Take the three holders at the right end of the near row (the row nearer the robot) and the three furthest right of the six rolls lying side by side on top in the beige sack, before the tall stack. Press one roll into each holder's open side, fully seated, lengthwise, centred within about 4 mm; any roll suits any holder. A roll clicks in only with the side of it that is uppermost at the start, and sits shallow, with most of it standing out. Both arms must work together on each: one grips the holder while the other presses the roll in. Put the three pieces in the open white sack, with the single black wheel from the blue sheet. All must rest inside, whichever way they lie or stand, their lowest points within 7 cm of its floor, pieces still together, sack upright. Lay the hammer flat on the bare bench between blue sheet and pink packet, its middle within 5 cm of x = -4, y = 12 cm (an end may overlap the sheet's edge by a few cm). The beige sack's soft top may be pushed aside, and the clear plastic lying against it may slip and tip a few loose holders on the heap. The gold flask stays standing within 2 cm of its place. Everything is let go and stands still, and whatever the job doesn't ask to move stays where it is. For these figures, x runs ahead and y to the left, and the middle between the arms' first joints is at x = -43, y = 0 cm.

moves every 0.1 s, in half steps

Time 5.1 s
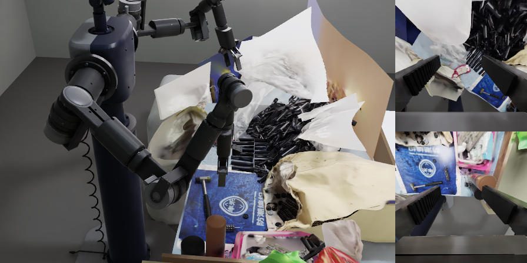C534 R519735533498600501491501400074e482715503 L541734723529596497553481417074e499696789

R517518510499500488495 L502518480502506502495
R534534521497500476495 L504532457502512502495
R552558533496500462492 L503556429502522504495
R567576543495500450492e427478381 L505574411505528506492
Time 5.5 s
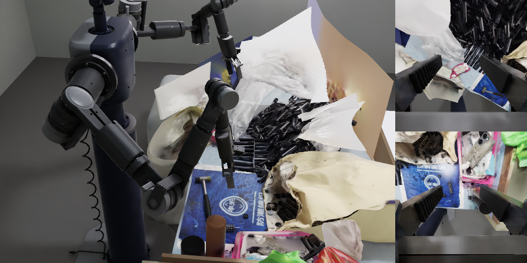C534 R530742541523597500491503400067e478717500 L542742713528596496543483411068e502699783

R572588549494500446492e405290283 L504584401507528507492
R565600525488500445492e434202336 L503586397507530507492
R583606523491506435492e485204433 L503586395507530507492
R593618526492504424492e536268518 L503586395507530507492
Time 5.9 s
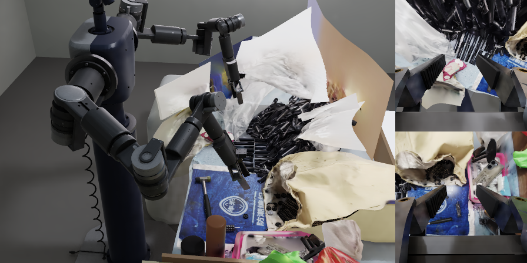C534 R544755551553585495488502401055e472691481 L544760692523597495523490403056e508705768

R597632528489500419492e566400571 L503586395507530505492
R594638534485494417492e579530604 L501586395507530505492
R584624555484490429492e567630618 L501586395507530507492
R581612578491492437492e539682623 L503586395507530507492
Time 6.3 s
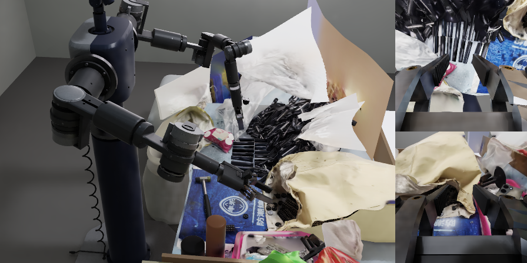C534 R566774558590543490488502401044e483694497 L546779670518598496501496400045e511711749

R569610559494496464492 L503586397507528507492
R567600543495498486492 L503584399507528505492
R555572522497500494492 L505572413502520504492
R541556506498502498492 L507564431502508504500
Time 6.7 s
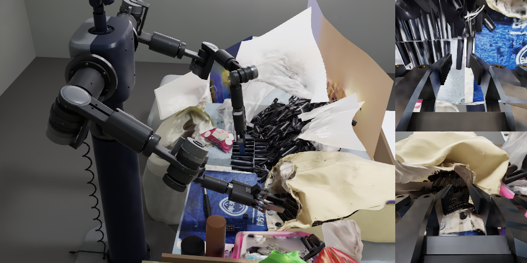C534 R578793565594532490489501401032e484714512 L548796651514599496484499401034e510714730

R524544503500502500492 L506548447
R514538499500500500492 L504534459
R506522497500500500492 L502518478
R502506496498502500492 L499504492
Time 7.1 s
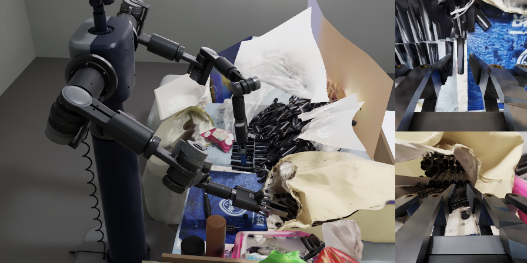C534 R581799565594532490489501401020e484719515 L549802645514599497483499401033e509716722

R502500498498500500492
R502498498500500500493
R502498496
R504498498
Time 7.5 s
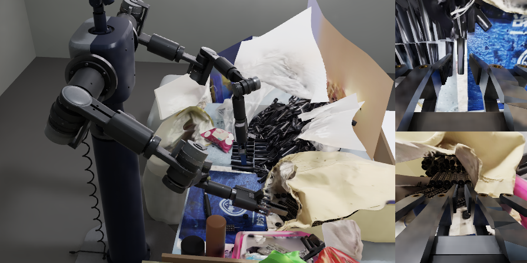C534 R581799566594532490489501401013e484719516 L549802645514599497483499401033e509716721

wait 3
R520500498 L502514498
R540498496 L504530496
R560496494 L501534494
R572494494 L501534494
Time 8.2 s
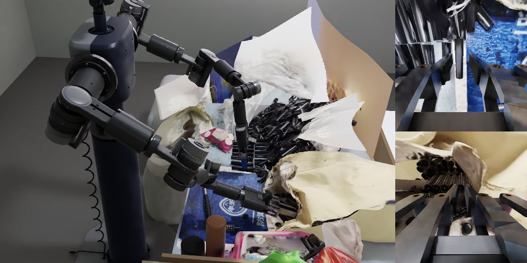C534 R591799564594532490490501401013e485718518 L550807643514599497483499401033e508718720

R576492492 L500526496
R576494492 L498518498
R576498492 L498512500
R574500492 L498510500
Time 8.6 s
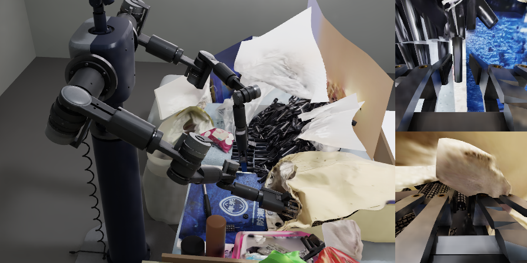C534 R607799562594532490489501401013e487718524 L550811643513599497483499401033e507719719

R560500496e500514536 L500506500
R546500497e499514532 L498502498
R518510496 L497500492
R496512500 L497500486
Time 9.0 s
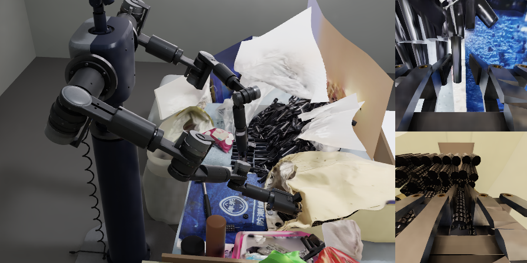C534 R615800561594531490489501401013e487720530 L550812642513599497483499401033e506719718

R488516503 L496500484e503488490
R488516501 L498500484e503486490
R488514499 L502494504
R490512499 L504490516
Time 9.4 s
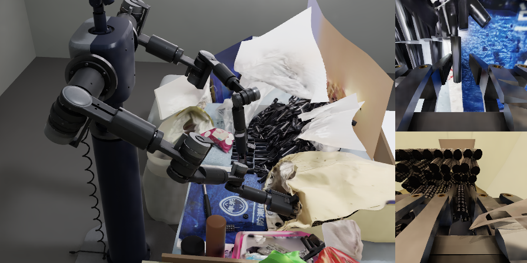C534 R612802562594531490489501401013e486721530 L549811640513599497482499402033e507718716

R488510499 L503494514
R484508502 L503498506
R480506504
R476502503
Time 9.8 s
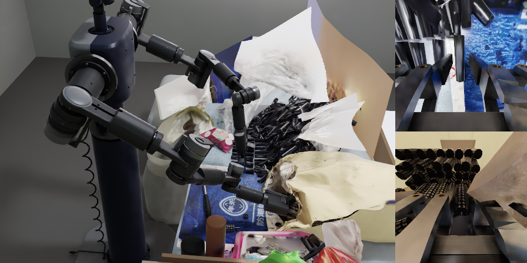C534 R609802563595531490489501401013e485722528 L549811641513599497482499402033e507718717

R476502501
R476502501
R484496500
R492488501
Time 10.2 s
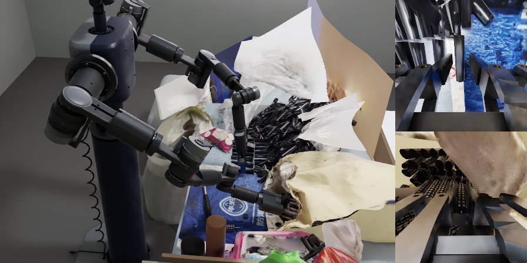C534 R605802564595531490490501401013e485721525 L549811641513599497482499402033e507718717

R496482500
R494480501
R498486498 Le504490504
R500496498 Le504490504
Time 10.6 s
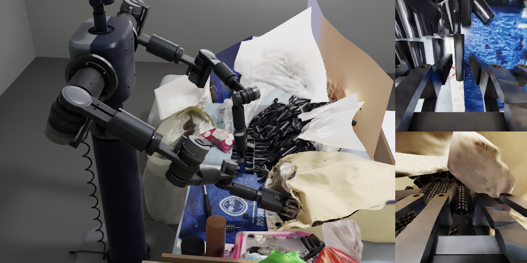C534 R604800564594531491490501401013e486720523 L549811641513599497482499402033e507717717

hold
hold
hold
hold
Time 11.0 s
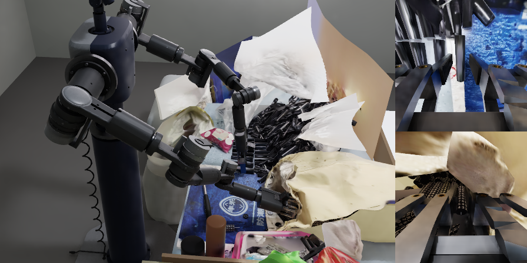C534 R604800564594531491490501401013e485720523 L549811641513599497482499402033e508717717

R484502504500500500524
R470504505500500500524
R476512505500500500517
R486518503
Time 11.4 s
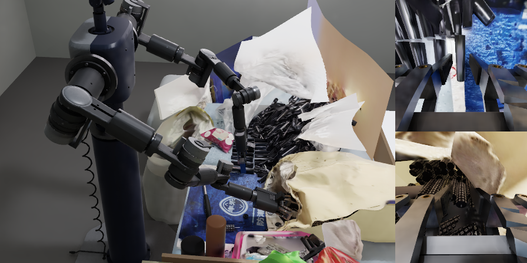C534 R599801564594531490489501401034e485720522 L549811642513599497482499402033e508717717

R492514503
R498506500
R500500500
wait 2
R502510504 L502500500
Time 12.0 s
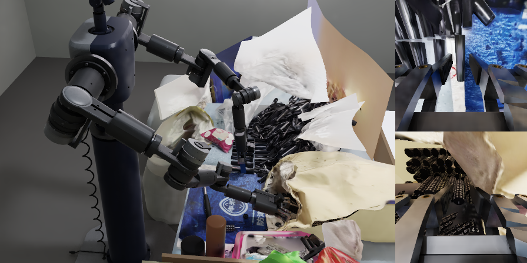C534 R599802563594531490489501401034e484722522 L549811641513599497482499402033e508717717

R503522510500502500500 L506502499
R499528508 L504508500
R497530506 L500512500
R498518500 L498514500
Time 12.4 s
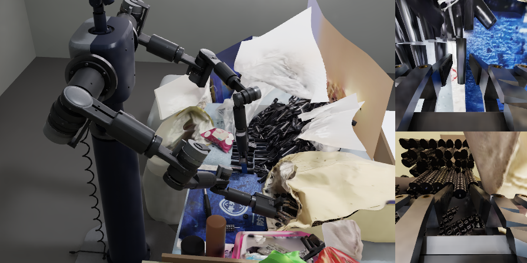C534 R599807564594531489488501401034e483725526 L551812642513599497483499401033e508717717

R498506500 L500514500
L500510500
hold
hold
